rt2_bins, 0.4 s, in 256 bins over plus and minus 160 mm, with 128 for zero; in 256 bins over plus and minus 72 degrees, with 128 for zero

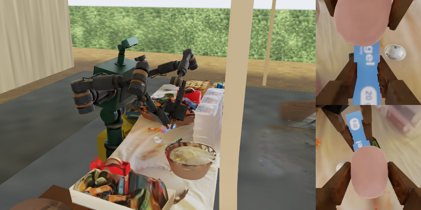R 324 -44 142, 28 47 -83, 81 -58 -6, 37. L 340 2 120, -17 -47 -87, -94 35 0, 18. Camera 865 -1682 906, -32 88 -34, 94 34 0

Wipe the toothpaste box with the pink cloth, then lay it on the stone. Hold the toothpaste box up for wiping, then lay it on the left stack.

0 121 104 126 115 132 127 193 128 128 128 128 128 128 246
